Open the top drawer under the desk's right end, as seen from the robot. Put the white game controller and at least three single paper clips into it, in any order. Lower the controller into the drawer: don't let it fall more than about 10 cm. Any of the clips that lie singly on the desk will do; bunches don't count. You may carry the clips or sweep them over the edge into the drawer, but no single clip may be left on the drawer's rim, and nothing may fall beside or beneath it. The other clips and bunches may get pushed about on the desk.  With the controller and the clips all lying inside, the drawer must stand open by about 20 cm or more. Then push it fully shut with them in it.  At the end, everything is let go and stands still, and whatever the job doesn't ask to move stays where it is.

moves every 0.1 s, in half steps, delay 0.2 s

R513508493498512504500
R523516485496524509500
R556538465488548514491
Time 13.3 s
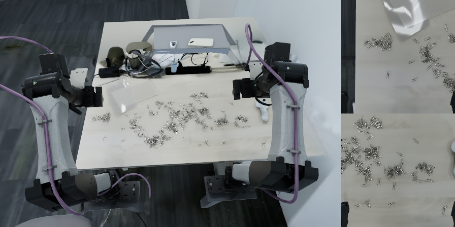C559 R578641355498588547600500504090 L430642346497587549600500505090

R581552449484568519491
R603566433480584521486
R612572429479592523491
R616576424478596522487
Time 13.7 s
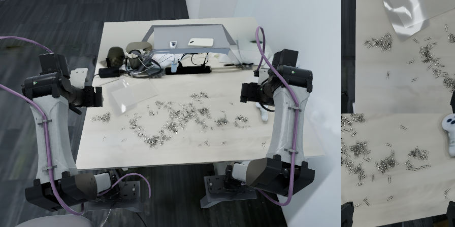C559 R590649348505592539596506474077 L430642346497587549600500505090

R618576425478598522491
R616582429477598524486
R616588429477600524491
R605594430478598525487
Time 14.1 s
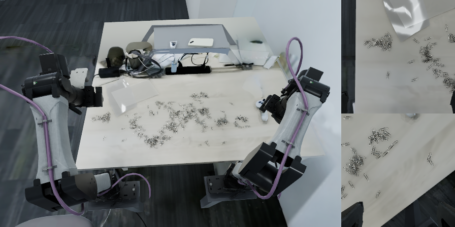C559 R610661335510597523568510428060 L430642346497587549600500505090

R595596431480598526491
R579596441488594532489
R565594450497592537493
R553586457512592539494
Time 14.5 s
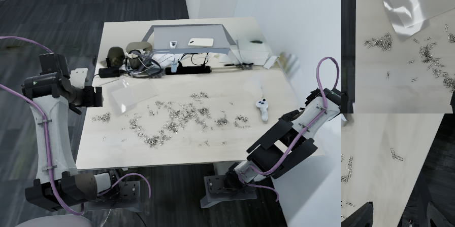C559 R628678323502600508516507402042 L430642346497587549600500505090

R540576464525592544500
R533570470534592544500
R529570474538592544500
R524574479542590546500
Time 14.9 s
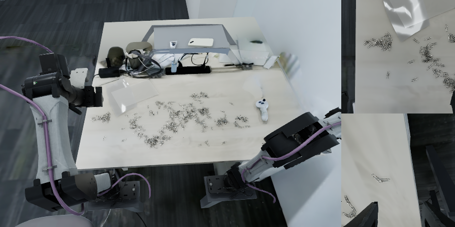C559 R637692314489598519466514407038 L430642346497587549600500505090

R523574480543590544500
R523574480545592545494
R522574479545592545494
R518574478543588544495
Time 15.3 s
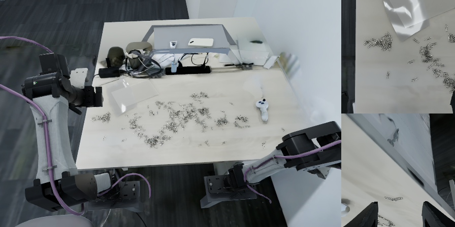C559 R642705307485589543424517437034 L430642346497587549600500505090

R512574477541584543500
R505562482537572539500
R501552485532562534500
R498532495525544526500
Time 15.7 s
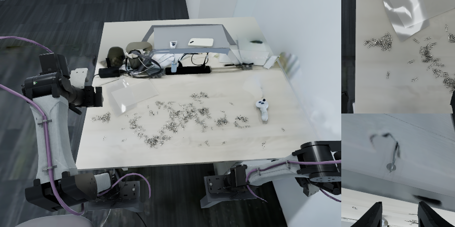C559 R643717301490579560404509472031 L430642346497587549600500505090

R495520502521532522500
R492508507516518517500
R487502512513510513500
R486500511512506513500
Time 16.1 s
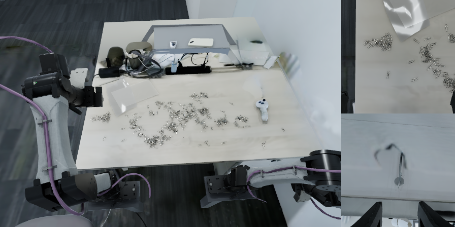C559 R645722299496574567400503491031 L430642346497587549600500505090

R486498511510506512500
R484498510510504512500
R482498509510504512500
R483498507508504511500
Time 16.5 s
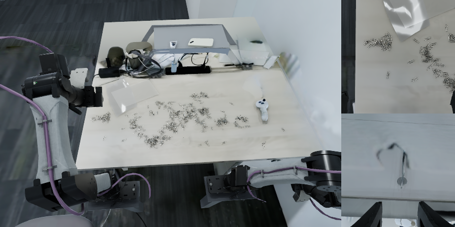C559 R645722300497573568400503492031 L430642346497587549600500505090

R484498505504502509500
R487498504503502508500
R492498503
R495500502
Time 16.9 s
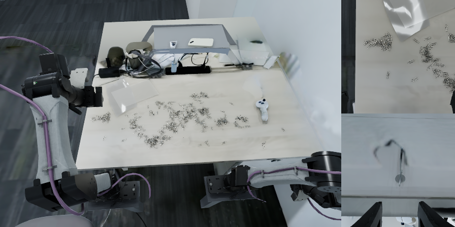C559 R644721300496571570400500494031 L430642346497587549600500505090

hold
hold
hold
hold
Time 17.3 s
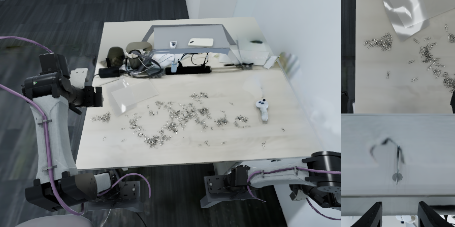C559 R643721300495571571400498494031 L430642346497587549600500505090

R511508505499502497500
R520514510499504493500
R523526530497506492500
R524534546498504490500
R517544569500500491500
R515550577500500491500
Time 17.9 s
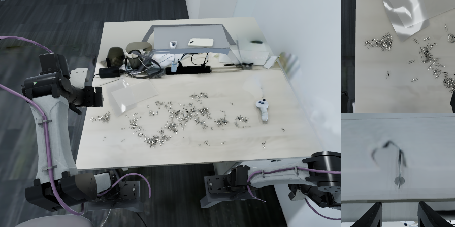C559 R643724303496571570400497497031 L430642346497587549600500505090

R512548569501500494500
R515544559500500491500
R519532543500502491500
R515524532500500491500
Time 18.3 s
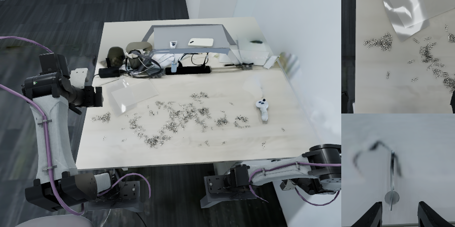C559 R641733315492571570400495494031 L430642346497587549600500505090

R517512520502500492500
R519506512502500492500
R517502506502500492500
R517498506500500491500
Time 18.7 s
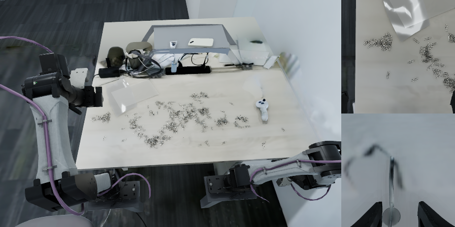C559 R640736318493571570400495495031 L430642346497587549600500505090

R515498505500500491470
R515498505500498491470
R509498504501498494490
R502498505500496496500
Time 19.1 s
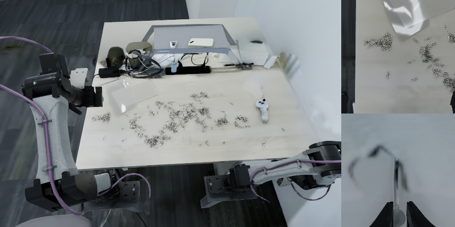C559 R642736318495571570400496497005 L430642346497587549600500505090

R502498505501496494500
R503498504501496494500
R496498496500492496497
R488498487500488496497
R486496466502486496497
R481496444501484498497
R481496412501486498497
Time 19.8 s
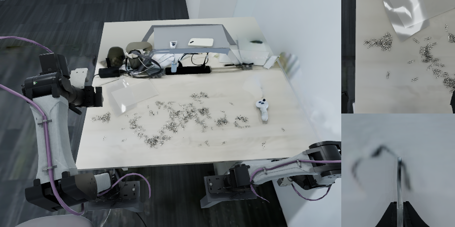C559 R642736317494571570400496495005 L430642346497587549600500505090

R483494386500488500497
R484492371500490500497
R487492366502490501497
R487490366502490501497
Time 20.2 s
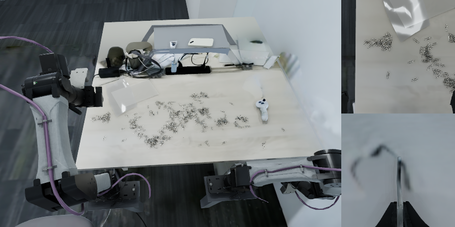C559 R643736302493571570400496494005 L430642346497587549600500505090

R489490367502490501497
R489488367504492502497
R490488368504492500497
R494488365503494499497
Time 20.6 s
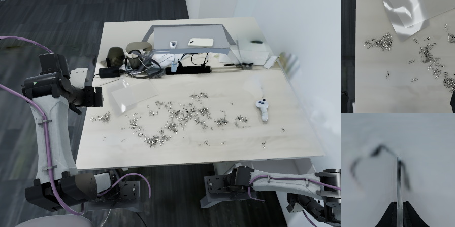C559 R644736282492570571400495494005 L430642346497587549600500505090

R499488363
R503492374502498496497
R507494383499500493497
R508496408498500490497
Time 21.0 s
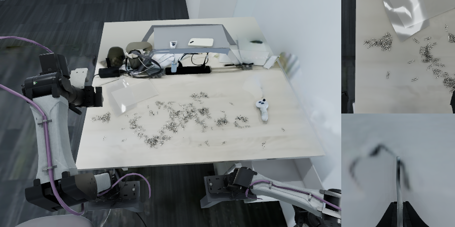C559 R645736266491569571400494493005 L430642346497587549600500505090

R511498429498500490497
R509498451498500490497
R509498464498502490497
R507498472498502490497
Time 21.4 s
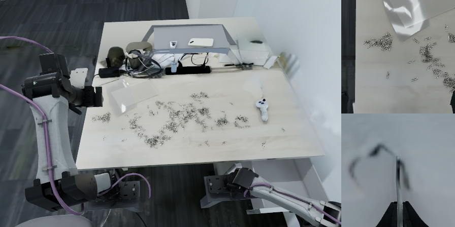C559 R646736256491569571400494493005 L430642346497587549600500505090

R509498473498502490497
R509498473498502490497
R509498473498502490497
R508498475498502490497
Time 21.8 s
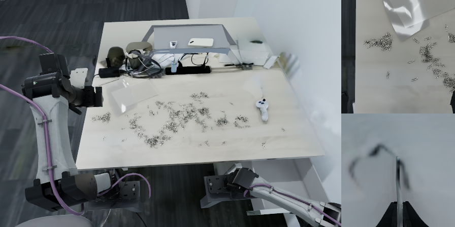C559 R646736256491569571400494493005 L430642346497587549600500505090

R508498479498502490497
R508498484498500490497
R506498487497500492497
R506498492497498492497
